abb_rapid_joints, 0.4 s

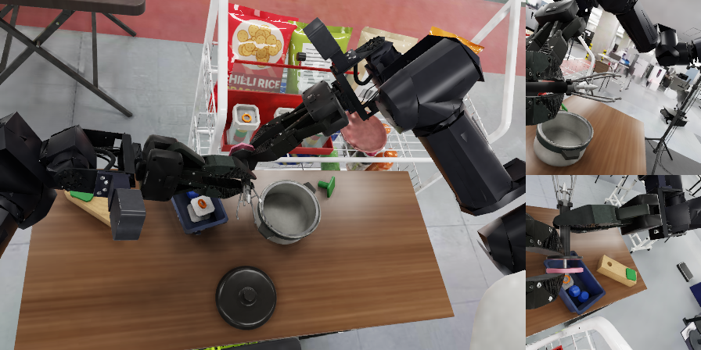R joints -55 -19 43 -87 -6 71 83, 465 29 203, -21 73 -65, 88 -14 -45, 23. L joints -41 44 -51 -68 -1 -68 -40, 405 51 216, -5 -97 -24, -41 24 -88, 14. Camera 157 204 747, 42 -29 -86, -15 -96 25
T_ROB_R: MoveAbsJ [-54.7,-18.7,42.6,-86.7,-6.1,70.8,83.2], vmax, fine, tool0;
T_ROB_R: g_MoveTo 22.8;
T_ROB_L: MoveAbsJ [-40.9,43.8,-50.5,-68.4,-1.2,-67.7,-40.4], vmax, fine, tool0;
T_ROB_L: g_MoveTo 13.6;

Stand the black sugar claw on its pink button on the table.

T_ROB_R: MoveAbsJ [-54.6,-18.7,42.6,-86.7,-6.0,70.9,83.2], vmax, fine, tool0;
T_ROB_R: g_MoveTo 55.9;
T_ROB_L: MoveAbsJ [-41.0,43.8,-50.5,-68.5,-1.3,-67.7,-40.7], vmax, fine, tool0;
T_ROB_L: g_MoveTo 0.0;
